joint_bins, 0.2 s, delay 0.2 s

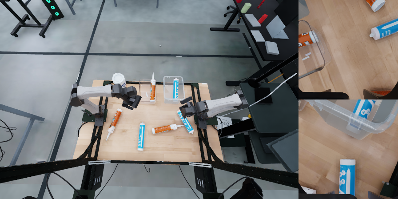R joints 13 62 42 -64 24 69, 8 -301 106, 39 16 -91, 47 -88 5, 66. L joints 7 84 73 -59 7 35, 68 176 168, -5 -35 -93, -92 39 -10, 66. Camera -291 23 1052, 41 0 -91, 2 -100 2

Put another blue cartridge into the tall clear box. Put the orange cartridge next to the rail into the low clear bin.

127 128 129 127 129 128 229 90 117 108 119 124 157 239
